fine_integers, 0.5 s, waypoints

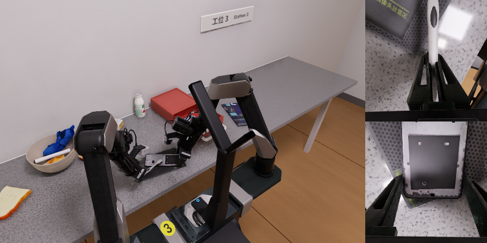R 241 -58 18, 26 36 -90, 82 -57 0, 74. L 223 137 38, 2 -36 -93, -93 -36 12, 10. Camera -393 373 800, 65 -47 -60, -59 -81 0
24144,-5849,1810,-25453,-13266,-6002,7358,22305,13677,3765,23463,-15763,3149,980

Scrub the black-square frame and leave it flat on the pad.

24156,-5851,1820,-25450,-13269,-6006,6376,25918,10892,3676,23641,-15792,2868,0
